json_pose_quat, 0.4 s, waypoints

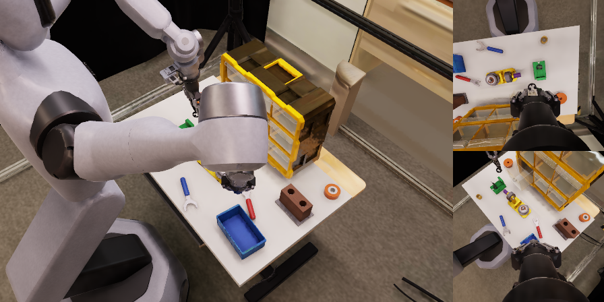R 342 -260 170, 17 20 -97, 77 -64 0, 0. L 451 114 141, 9 0 -100, 8 100 0, 31. Camera -55 -728 1128, 38 50 -78, 79 -61 0
{"right": {"position": [0.342, -0.260, 0.170], "rotation": [0.056, -0.898, -0.420, -0.120], "gripper": 0.000}, "left": {"position": [0.451, 0.114, 0.141], "rotation": [0.046, 0.040, 0.998, 0.000], "gripper": 0.031}}

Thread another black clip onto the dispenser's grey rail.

{"right": {"position": [0.341, -0.259, 0.170], "rotation": [0.055, -0.898, -0.420, -0.120]}, "left": {"position": [0.409, 0.147, 0.131], "rotation": [0.043, 0.079, 0.996, -0.005], "gripper": 0.000}}
